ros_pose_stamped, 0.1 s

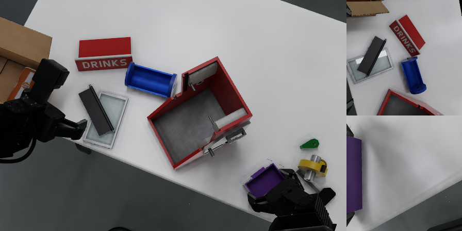R 404 -104 8, 24 44 -87, -88 48 0, 94. L 334 374 220, 49 -8 -87, -16 -99 0, 107. Camera 217 66 1075, 23 11 -97, 42 -91 0
right_pose: {position: {x: 0.4040, y: -0.1044, z: 0.0083}, orientation: {x: -0.491, y: 0.832, z: 0.132, w: 0.222}}
right_gripper: {position: 0.0943}
left_pose: {position: {x: 0.3336, y: 0.3744, z: 0.2202}, orientation: {x: 0.963, y: -0.076, z: 0.259, w: 0.022}}
left_gripper: {position: 0.1066}

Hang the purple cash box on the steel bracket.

right_pose: {position: {x: 0.4043, y: -0.1045, z: 0.0085}, orientation: {x: -0.491, y: 0.832, z: 0.132, w: 0.223}}
right_gripper: {position: 0.0816}
left_pose: {position: {x: 0.3336, y: 0.3744, z: 0.2203}, orientation: {x: 0.963, y: -0.076, z: 0.259, w: 0.022}}
